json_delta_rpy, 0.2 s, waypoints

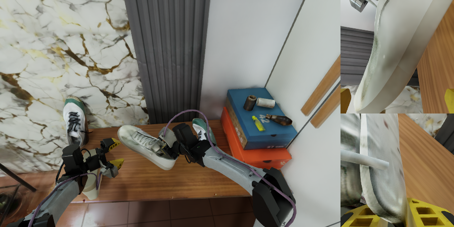R 398 -3 183, 55 53 -65, 76 -64 11, 17. L 366 203 211, 49 -85 -17, -29 3 -96, 94. Camera -56 4 872, 69 -5 -72, -8 -100 -2

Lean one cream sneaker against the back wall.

{"right": {"position": {"x": 29.4, "y": -8.4, "z": 18.0}, "rotation": {"roll": 6.0, "pitch": -8.8, "yaw": -15.5}, "grip": 0.00}, "left": {"position": {"x": -4.2, "y": 10.4, "z": 5.0}, "rotation": {"roll": -4.2, "pitch": 13.5, "yaw": 6.4}}}
